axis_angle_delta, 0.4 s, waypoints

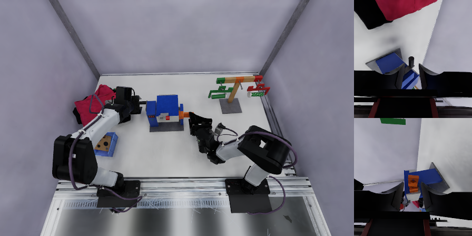R 320 -54 131, 98 7 -17, -17 -1 -98, 50. L 406 224 148, 68 6 -73, 72 5 69, 41. Camera -114 14 860, 51 1 -86, -1 -100 -2

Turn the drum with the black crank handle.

right position: 0.0 0.0 0.0; gripper: 4.9
left position: 0.7 -0.9 -0.5; rotation: -0.26 -0.29 -0.92 2.6
